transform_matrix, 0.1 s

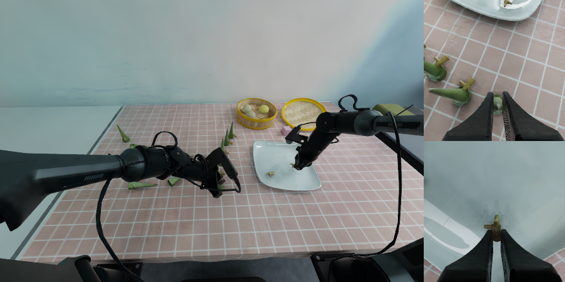R 317 -304 39, 2 -1 -100, 70 -72 2, 7. L 250 11 75, 20 -57 -79, -94 -33 0, 9. Camera 10 49 515, 69 -3 -72, -4 -100 0
right matrix: 0.717 0.697 0.019 0.317 0.697 -0.717 -0.008 -0.304 0.008 0.019 -1.000 0.039; gripper: 0.007
left matrix: 0.267 -0.943 0.200 0.250 -0.747 -0.333 -0.575 0.011 0.608 0.004 -0.794 0.075; gripper: 0.009

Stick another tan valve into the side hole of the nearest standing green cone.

right matrix: 0.826 0.564 0.012 0.318 0.564 -0.826 -0.004 -0.303 0.008 0.010 -1.000 0.037; gripper: 0.000
left matrix: 0.267 -0.943 0.199 0.250 -0.747 -0.333 -0.575 0.011 0.608 0.004 -0.794 0.075; gripper: 0.000
